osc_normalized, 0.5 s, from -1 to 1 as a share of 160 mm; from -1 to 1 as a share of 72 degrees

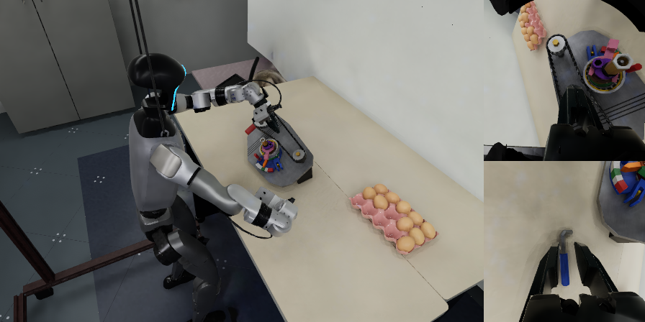R 298 -204 19, 18 64 -75, 76 39 52, 21. L 401 17 154, 35 -57 -75, -74 32 -59, 0. Camera -68 -805 863, 28 68 -67, 93 -38 0

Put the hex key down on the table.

[-0.003, 0.000, 0.001, 0.000, 0.000, 0.000, 0.46, 0.002, 0.004, 0.006, -0.001, -0.002, 0.001, 1.00]
